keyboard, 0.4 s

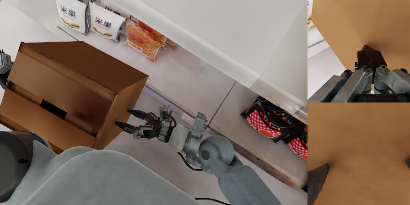R -96 875 155, -93 9 37, 27 83 49, 101. L -335 864 279, 82 55 15, 28 -16 -95, 0. Camera 1080, 0 98 22, 100 0 0

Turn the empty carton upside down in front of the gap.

R> d12 r42 w12 i13 q2 l9 L> d13 r43 w15 i1 e1
